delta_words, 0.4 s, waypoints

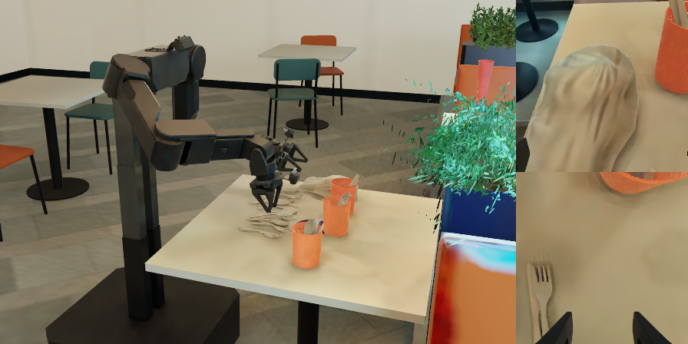R 38 688 1588, 16 98 -6, -41 1 -91, 37. L 162 716 2045, 88 38 -28, -31 2 -95, 99. Camera 833, 0 34 94, 100 0 0

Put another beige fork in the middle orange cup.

R left 29 down 71 away 89 tipaway 10 cw 1 tipleft 24 close 12
